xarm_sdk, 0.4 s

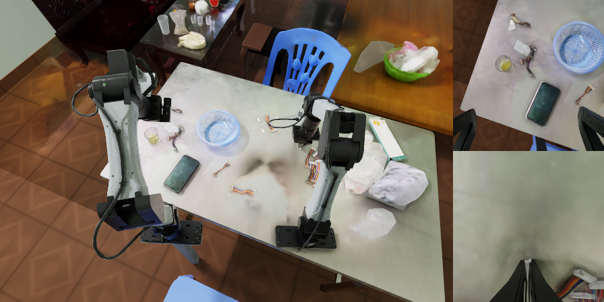R 377 -256 13, -1 0 -100, 0 -100 0, 6. L 269 276 319, 48 2 -88, 1 -100 -2, 98. Camera -186 34 884, 51 2 -86, 4 -100 0
right.set_servo_cartesian([377.4, -256.0, 13.0, -179.9, 0.3, -0.2])
right.set_gripper_position(53)
left.set_servo_cartesian([269.3, 276.5, 318.6, -178.7, -28.8, -0.3])
left.set_gripper_position(850)

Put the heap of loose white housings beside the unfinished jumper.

right.set_servo_cartesian([409.2, -234.5, 59.9, -180.6, -1.0, 9.2])
right.set_gripper_position(0)
left.set_servo_cartesian([269.4, 276.4, 318.8, -178.7, -28.8, -0.3])
